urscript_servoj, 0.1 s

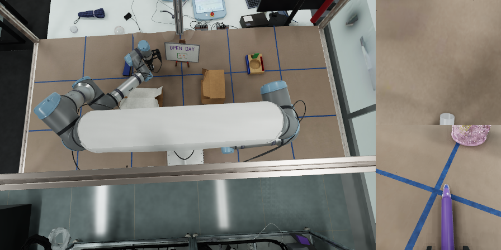R joints -3 -75 117 -121 79 166, 150 -311 19, 19 -52 -83, -94 -34 0, 40. L joints -48 -142 -49 -115 -122 20, 678 237 12, 0 0 -100, -95 -30 0, 40. Camera -189 -24 1645, 22 0 -98, -6 -100 -1
servoj([-0.0536, -1.3038, 2.0366, -2.1068, 1.3723, 2.8937]) # right
rq_move(137) # right
servoj([-0.8445, -2.4731, -0.8508, -2.0006, -2.1247, 0.3483]) # left
rq_move(138) # left

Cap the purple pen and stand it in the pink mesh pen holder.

servoj([-0.0536, -1.3038, 2.0367, -2.1080, 1.3723, 2.8937]) # right
rq_move(150) # right
rq_move(151) # left
